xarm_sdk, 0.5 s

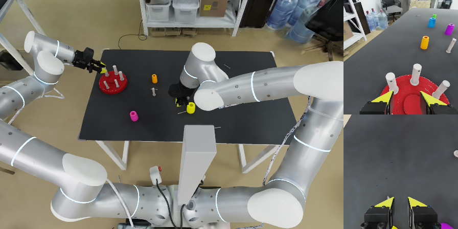R 507 1 68, -6 26 -96, 95 30 2, 18. L 703 445 121, 24 -66 -71, -94 -34 0, 35. Camera -85 8 969, 50 3 -87, 4 -100 -1
right.set_servo_cartesian([506.7, 0.7, 68.1, 178.8, -15.6, 107.6])
right.set_gripper_position(182)
left.set_servo_cartesian([703.3, 445.1, 120.9, -179.8, -44.5, -70.4])
left.set_gripper_position(351)

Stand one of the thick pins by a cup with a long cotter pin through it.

right.set_servo_cartesian([493.7, -12.8, 65.6, 179.4, -12.1, 109.2])
right.set_gripper_position(185)
left.set_servo_cartesian([716.3, 481.3, 116.9, -180.0, -44.9, -67.8])
left.set_gripper_position(361)
